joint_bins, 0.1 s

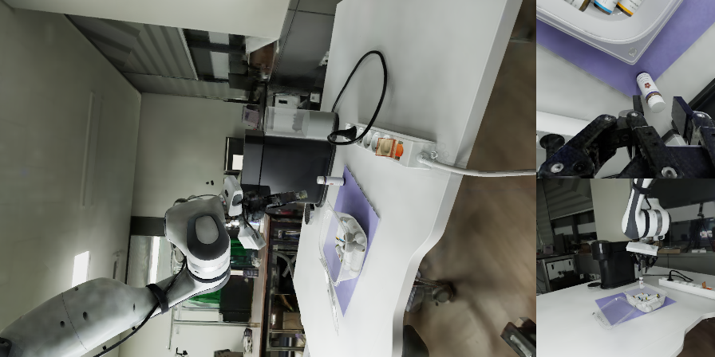R joints 11 36 -17 -109 17 163 36, 709 -88 139, 34 -10 -94, 77 60 21, 34. Camera 26 -475 310, 89 45 -10, -6 -11 -99

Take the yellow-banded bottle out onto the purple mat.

134 131 121 135 126 107 155 97
